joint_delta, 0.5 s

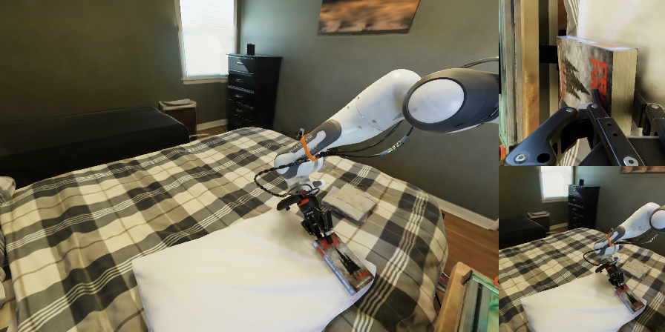R joints -12 57 6 -88 2 88 88, 418 -20 157, -82 22 -53, 55 1 -84, 33. Camera 263 485 710, 64 -57 -52, -64 -77 5

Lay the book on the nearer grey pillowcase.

R501403500469506437507467
